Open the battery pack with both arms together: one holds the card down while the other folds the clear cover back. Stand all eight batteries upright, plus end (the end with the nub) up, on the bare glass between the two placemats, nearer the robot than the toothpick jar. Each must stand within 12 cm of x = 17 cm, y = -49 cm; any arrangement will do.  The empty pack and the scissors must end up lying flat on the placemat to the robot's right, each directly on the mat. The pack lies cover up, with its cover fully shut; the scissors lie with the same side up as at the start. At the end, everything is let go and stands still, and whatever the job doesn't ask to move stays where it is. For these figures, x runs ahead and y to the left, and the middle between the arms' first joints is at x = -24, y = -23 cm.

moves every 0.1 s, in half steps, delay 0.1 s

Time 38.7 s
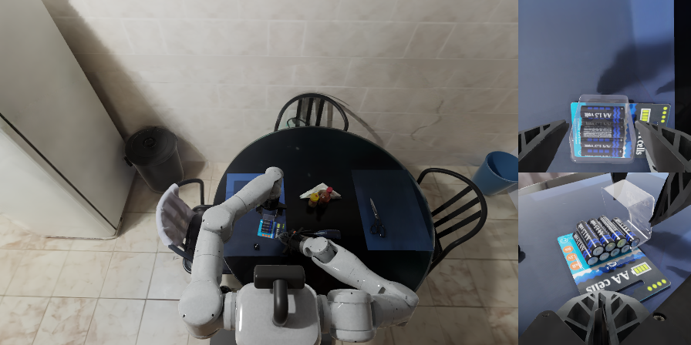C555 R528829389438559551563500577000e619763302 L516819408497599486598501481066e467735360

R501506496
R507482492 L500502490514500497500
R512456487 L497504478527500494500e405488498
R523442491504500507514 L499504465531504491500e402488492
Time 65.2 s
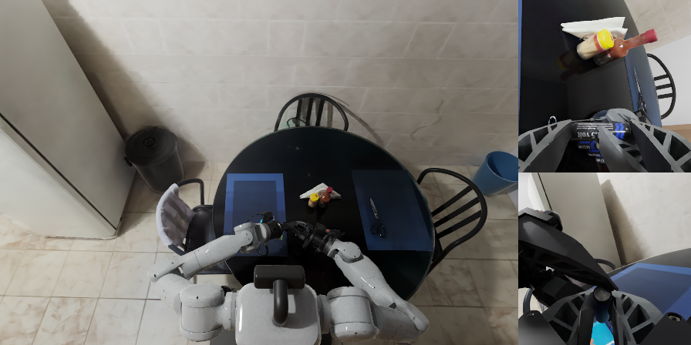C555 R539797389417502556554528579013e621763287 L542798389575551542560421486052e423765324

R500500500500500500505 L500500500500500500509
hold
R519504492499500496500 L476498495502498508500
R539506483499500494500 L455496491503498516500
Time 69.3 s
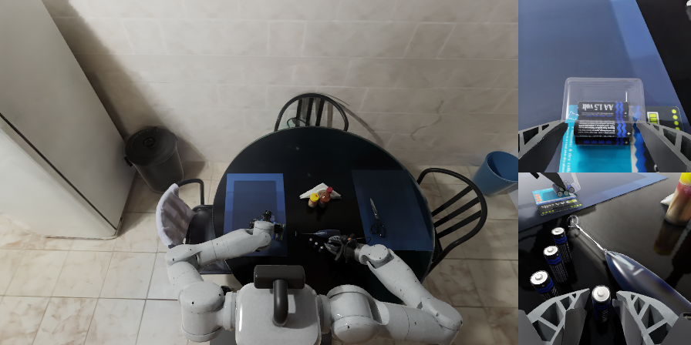C555 R582825380438559552564500577028e634738284 L515826403512582556598500480059e435764336

R498470498 L502498502502500500490
R498444498 L500500500
R480440502502498508500 L500482490
R461452500503498516500 L500462480500500498500
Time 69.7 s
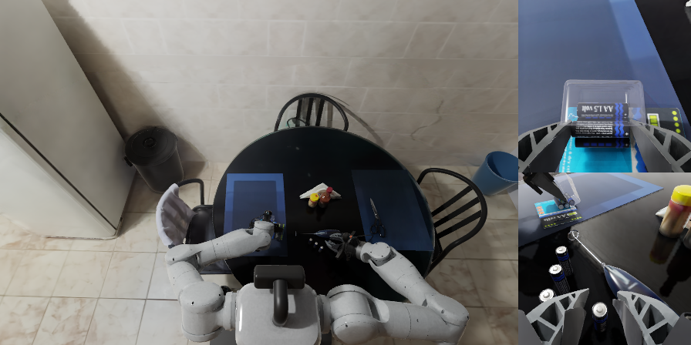C555 R581817380437557552564501577028e635733285 L514825403511582556598500480050e434764336

R447464503505498523500 L516454478497500484506
R440470507506498529500 L531454483496500472500
R437470512507502533500 L535460484495500466500
R439470513507502531500 L535468482492500465500
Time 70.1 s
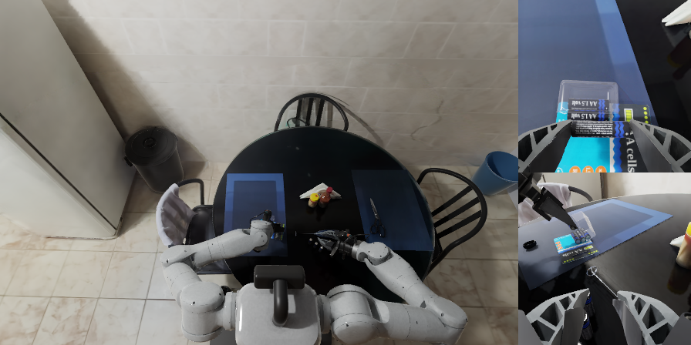C555 R570810381427543553562509578028e634736284 L519817399522581554597487479050e431763334

R439470513507500531500 L534470485492500465500
R437468513507500531500 L536470486492500465500
R437468513507502531500 L536470486492498465500e488516472
R437468513507502531500e461568492 L535470484493498467500e491518469
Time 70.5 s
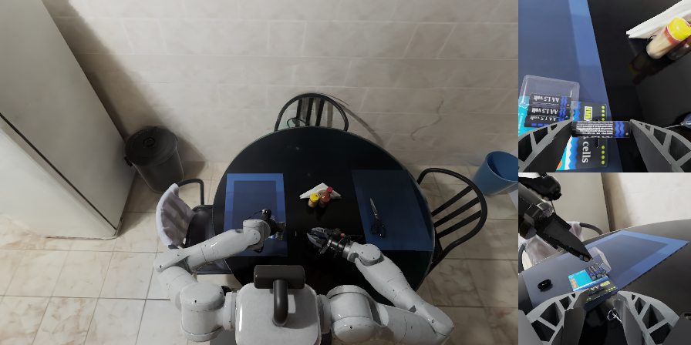C555 R557803383420523555559519578028e629749282 L526811395543576549590462480050e426763330

R439470511507500531500e458570493 L535472482492500465500
R439468513509502531500 L535470484492500465500
R465482510504502520500 L532472485493498467500
R488496503501500506500 L534470485492500465500
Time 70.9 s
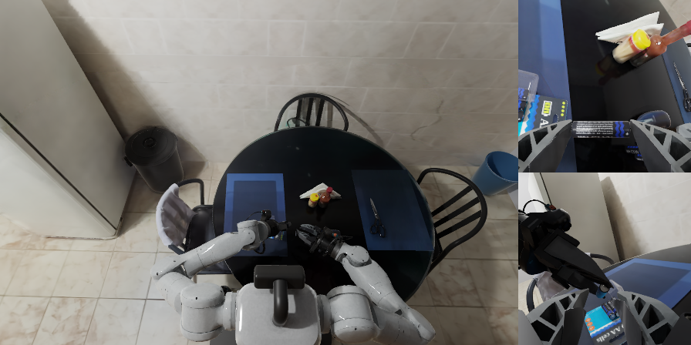C555 R545798385417503556554527579028e622761281 L534804392561565545577439483050e425766325

R503500503 L534472485492500465500
L532472489493498467500
R483500514 L521484491494498481500
R465500526 L509494496e508512490
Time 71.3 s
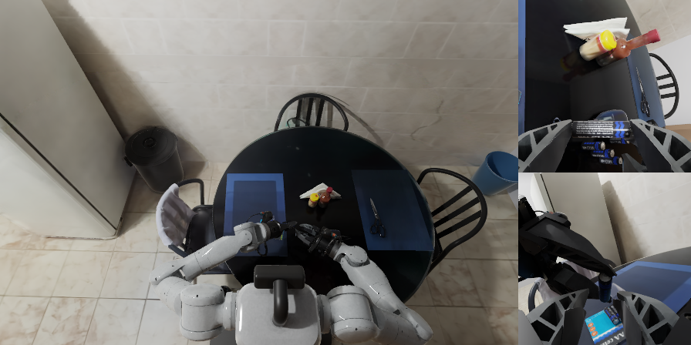C555 R544798386417502556554528579028e621762282 L541799389575551542561422486050e424768321

R468496521 L504496499
R481496514
R493500508500500500481
R498500502500500500481
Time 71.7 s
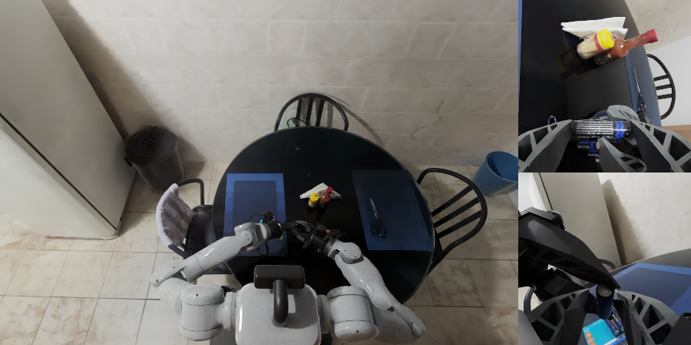C555 R539797389417502556554527579024e618766284 L542798389575550542560421487050e425769320

R500502500500500500490
hold
L500498500500500500514
L500498500500500500514
